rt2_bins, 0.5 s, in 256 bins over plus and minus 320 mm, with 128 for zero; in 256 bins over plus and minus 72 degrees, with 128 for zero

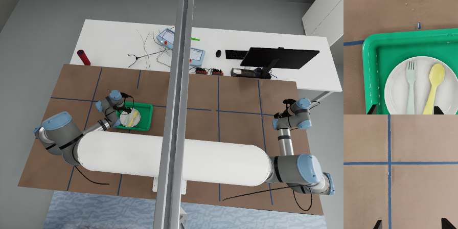R 482 -844 208, 4 -6 -100, 1 -100 6, 87. L 469 452 109, 0 2 -100, -12 -99 -2, 88. Camera -144 -1 1610, 39 2 -92, 9 -100 1

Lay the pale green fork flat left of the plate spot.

0 128 128 128 128 128 128 1 128 129 128 128 128 128 0
